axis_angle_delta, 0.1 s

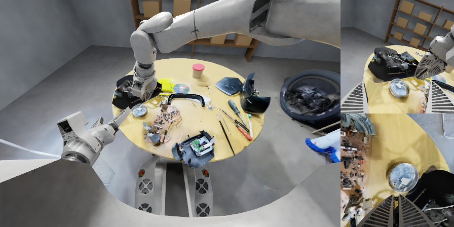R 379 160 110, 23 19 -95, 21 95 24, 7. L 213 252 175, 93 -1 -38, 12 -94 33, 119. Base. Head 0 50. Camera -115 23 572, 64 0 -76, 0 -100 0

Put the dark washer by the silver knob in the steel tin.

right position: -0.2 2.1 -3.0; rotation: 0.60 -0.65 0.46 0.8; gripper: 0.5
left position: 0.0 0.0 0.0
base: 0.0 0.0 0.0
head: 0.0 -0.1
